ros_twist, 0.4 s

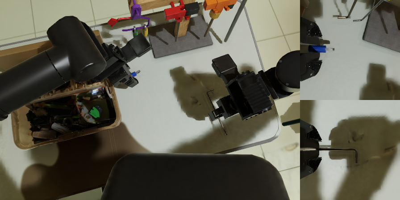R 230 -227 37, -2 4 -100, 16 -99 -5, 5. L 433 30 25, 14 -27 -95, -95 -31 -5, 15. Camera 156 24 780, 23 -5 -97, -23 -97 0

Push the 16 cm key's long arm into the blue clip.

right_twist: {linear: {x: 0.034, y: 0.006, z: 0.033}, angular: {x: 0.06, y: 0.01, z: 0.06}}
right_gripper: {position: 0.000}
left_twist: {linear: {x: -0.016, y: -0.007, z: 0.021}, angular: {x: -0.04, y: -0.07, z: -0.13}}
left_gripper: {position: 0.000}
